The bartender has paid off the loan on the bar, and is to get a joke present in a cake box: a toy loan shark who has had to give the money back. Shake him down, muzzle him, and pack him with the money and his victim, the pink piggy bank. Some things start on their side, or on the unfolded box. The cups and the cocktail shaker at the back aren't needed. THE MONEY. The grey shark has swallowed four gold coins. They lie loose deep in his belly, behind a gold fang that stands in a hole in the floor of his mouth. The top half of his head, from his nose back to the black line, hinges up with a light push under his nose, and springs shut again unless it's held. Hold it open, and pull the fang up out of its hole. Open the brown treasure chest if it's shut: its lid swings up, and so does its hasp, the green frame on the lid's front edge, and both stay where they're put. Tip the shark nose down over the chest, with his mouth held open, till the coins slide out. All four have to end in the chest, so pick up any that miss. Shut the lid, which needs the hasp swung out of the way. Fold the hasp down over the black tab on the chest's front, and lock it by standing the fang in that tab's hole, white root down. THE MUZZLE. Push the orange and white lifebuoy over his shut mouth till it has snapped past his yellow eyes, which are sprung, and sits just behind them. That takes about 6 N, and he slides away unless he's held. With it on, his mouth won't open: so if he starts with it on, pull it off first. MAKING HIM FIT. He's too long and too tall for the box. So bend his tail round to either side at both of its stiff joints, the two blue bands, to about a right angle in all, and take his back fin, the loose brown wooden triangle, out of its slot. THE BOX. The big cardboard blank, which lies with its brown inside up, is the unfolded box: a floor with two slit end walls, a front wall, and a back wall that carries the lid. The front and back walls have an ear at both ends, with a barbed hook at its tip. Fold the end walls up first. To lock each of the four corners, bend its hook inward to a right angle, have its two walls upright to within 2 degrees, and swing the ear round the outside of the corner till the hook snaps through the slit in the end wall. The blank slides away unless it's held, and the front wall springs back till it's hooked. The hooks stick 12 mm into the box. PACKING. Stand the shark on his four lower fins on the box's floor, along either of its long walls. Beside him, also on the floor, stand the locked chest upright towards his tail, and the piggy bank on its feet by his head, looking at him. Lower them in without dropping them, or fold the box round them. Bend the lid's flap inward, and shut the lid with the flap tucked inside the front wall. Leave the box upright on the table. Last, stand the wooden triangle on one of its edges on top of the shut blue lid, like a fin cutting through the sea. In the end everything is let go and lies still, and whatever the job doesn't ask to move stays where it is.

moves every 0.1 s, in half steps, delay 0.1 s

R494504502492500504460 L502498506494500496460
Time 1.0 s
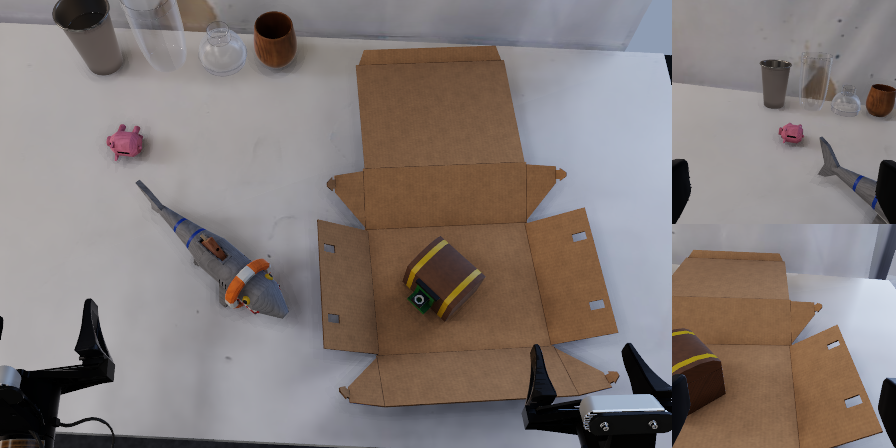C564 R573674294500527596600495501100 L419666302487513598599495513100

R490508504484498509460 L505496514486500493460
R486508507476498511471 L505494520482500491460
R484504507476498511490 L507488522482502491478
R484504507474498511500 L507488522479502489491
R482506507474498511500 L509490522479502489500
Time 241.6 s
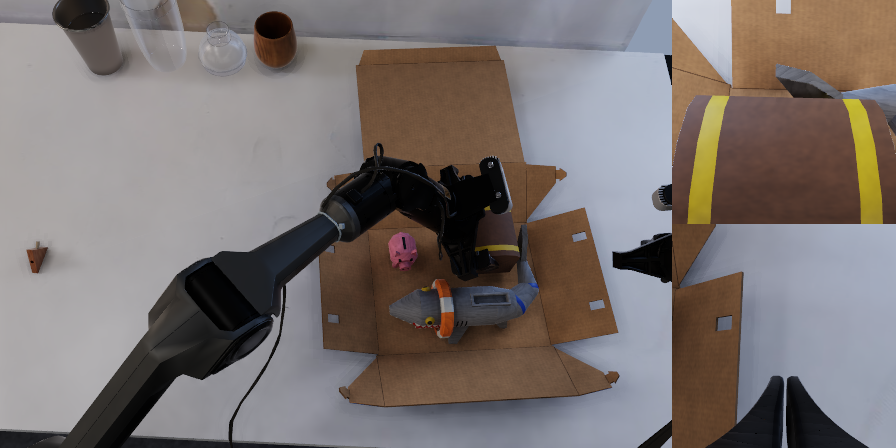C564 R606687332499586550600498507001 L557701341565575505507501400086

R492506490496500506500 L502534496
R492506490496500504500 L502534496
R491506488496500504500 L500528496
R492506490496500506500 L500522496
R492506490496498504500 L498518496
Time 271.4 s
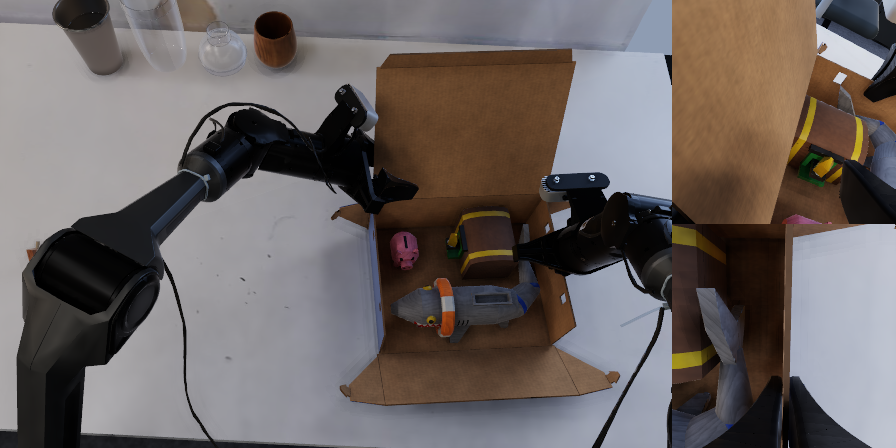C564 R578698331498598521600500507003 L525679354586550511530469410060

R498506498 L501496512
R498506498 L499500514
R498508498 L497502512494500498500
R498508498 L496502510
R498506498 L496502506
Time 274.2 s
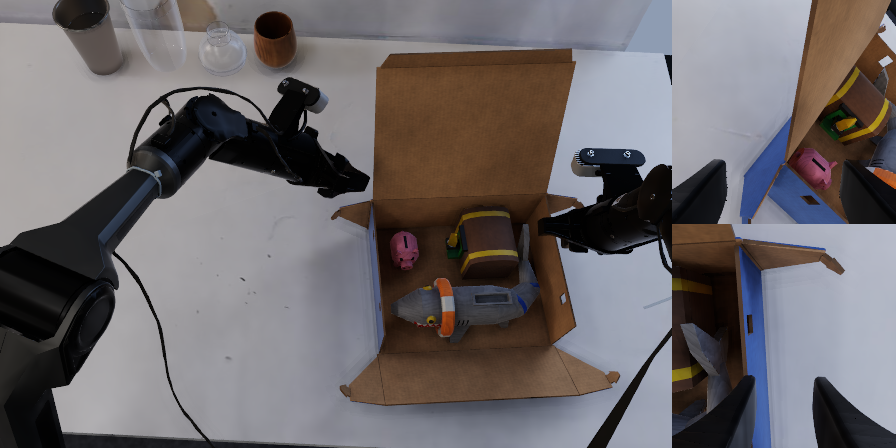C564 R585689336496597523600505499029 L506678354572568517559454433060

R551492560517518515500 L486512495493470512500
R553498562519518515500 L486512497494468510500
R555504564519518517500 L484512497494466510500
R553506562517518517500 L484510497496468510500
R534516553515514513476 L482512497496464510500
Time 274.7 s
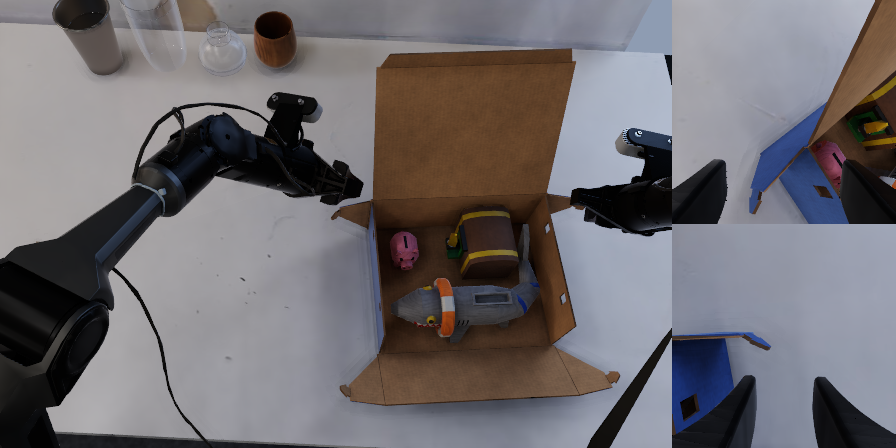C564 R597693348488593534597519485029 L502682353559577526577456453060

R516524541513512511476 L480516495497458512500
R495526528508506506490 L478518495495454512500
R485528517506504504500 L476516495495452512500
R484516507 L476516495495452512500
R488504505 L476514495497452512500
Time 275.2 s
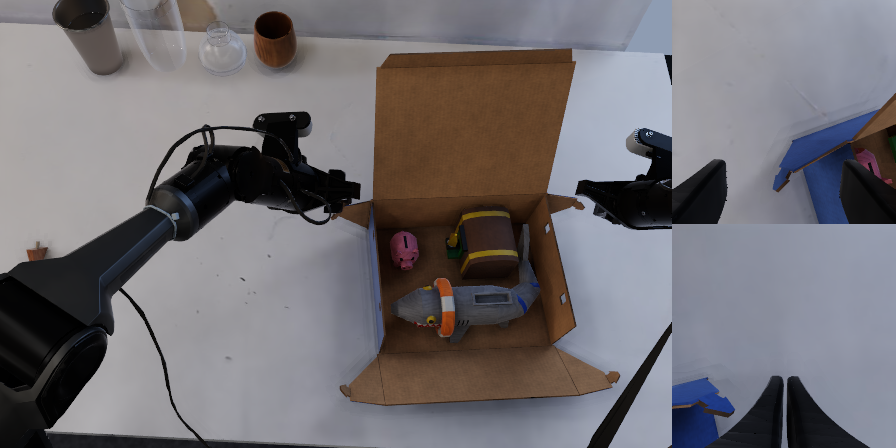C564 R599699353486591539595523480002 L498687351542584534590463479060

R492494506 L478514495497452512500
R494490506 L478514493497454512500
R494492504 L478516491495454512500
R494492504 L475520489493454512500
R494492504 L490526492494466508460
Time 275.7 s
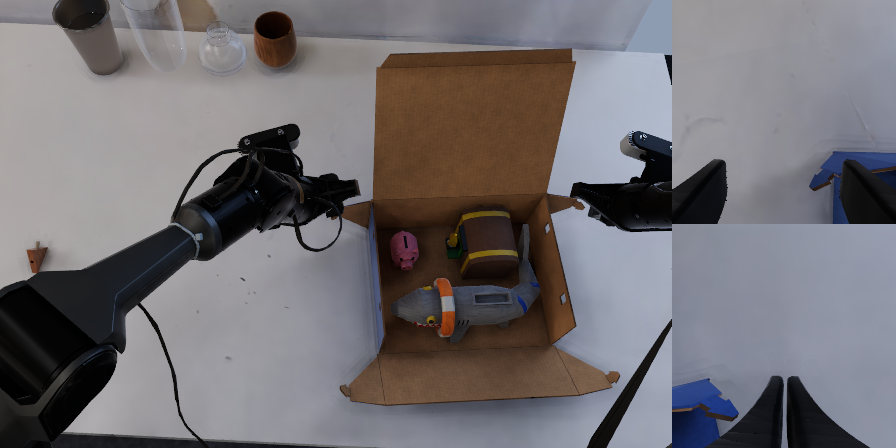C564 R598700353486591539595523480002 L492691349520589541595473513060

R494490504 L502528496496478506460
R494490504 L512524499500490504460
R494492504 L514520499500496502479
R494492504 L516516501502500500495
R496492504 L516514501
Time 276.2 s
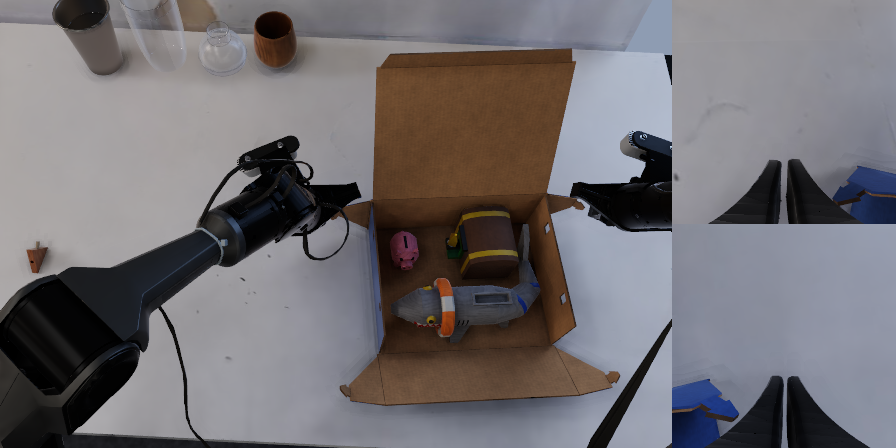C564 R598700353486591539595523480002 L491696348509591540593478528003

R496492504 L518512501
R496492504 L520512503504504498500
R496492504 L522510503504504498500
R496492504 L518504503504504498500
R496492504 L516500503504504496500
